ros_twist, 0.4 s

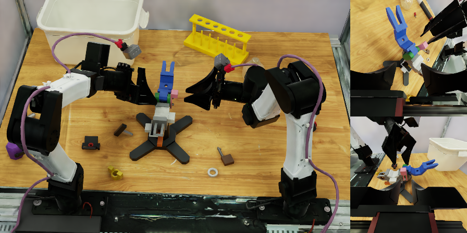R 296 -17 159, 10 99 9, 99 -10 1, 29. L 286 110 154, 37 -80 -47, -65 -59 49, 74. Camera -668 0 1199, 64 2 -77, 3 -100 0

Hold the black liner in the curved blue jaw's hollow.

right_twist: {linear: {x: 0.001, y: 0.002, z: 0.002}, angular: {x: 0.00, y: 0.00, z: 0.01}}
right_gripper: {position: 0.029}
left_twist: {linear: {x: -0.050, y: 0.080, z: -0.039}, angular: {x: 0.34, y: 0.39, z: 0.20}}
left_gripper: {position: 0.076}
